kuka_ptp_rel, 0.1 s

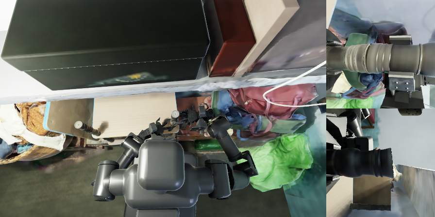R joints 5 -42 13 -119 -41 8 64, 322 -72 177, -6 100 0, 100 6 0, 37. L joints 17 23 -30 -126 7 19 -29, 322 -75 70, 41 -90 -14, -91 -42 1, 37. Camera 63 -17 1113, 33 1 -94, -2 -100 -1

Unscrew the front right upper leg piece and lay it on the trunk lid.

R: PTP_REL {A1 -4.72, A2 1.33, A3 2.71, A4 3.94, A5 0.03, A6 0.23, A7 5.94}
R: GRIP(0.0)
L: GRIP(0.0)
